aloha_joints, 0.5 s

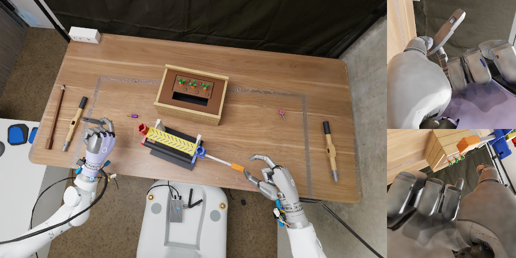R joints -103 -45 17 -123 2 16 -4, 411 -226 211, 36 80 -48, -92 39 -4, 34, tips -65 -138 231, -60 -181 231, -30 -142 132, -10 -145 128, 10 -152 121. L joints 52 65 57 -95 103 62 9, 542 333 139, 82 54 -20, 51 -51 70, 6, tips -50 165 210, -50 180 213, -24 158 120, -4 160 116, 15 166 107. Camera 337 -46 882, 26 2 -96, 8 -100 0
[0.912, 1.126, 0.992, -1.664, 1.804, 1.077, 0.155, 0.06, -0.050, 0.165, 0.210, -0.050, 0.180, 0.213, -0.024, 0.158, 0.120, -0.004, 0.160, 0.116, 0.015, 0.166, 0.107, -1.801, -0.777, 0.298, -2.140, 0.042, 0.276, -0.061, 0.36, -0.065, -0.138, 0.231, -0.060, -0.181, 0.231, -0.030, -0.142, 0.132, -0.010, -0.145, 0.128, 0.010, -0.152, 0.121]

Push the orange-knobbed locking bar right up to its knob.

[0.878, 1.180, 1.080, -1.537, 2.222, 0.998, 0.413, 0.00, -0.050, 0.165, 0.210, -0.050, 0.180, 0.213, -0.024, 0.158, 0.120, -0.004, 0.160, 0.116, 0.015, 0.166, 0.107, -1.861, -0.806, 0.338, -2.106, 0.093, 0.285, 0.012, 0.39, -0.064, -0.138, 0.231, -0.060, -0.181, 0.231, -0.030, -0.142, 0.132, -0.009, -0.145, 0.128, 0.010, -0.152, 0.121]
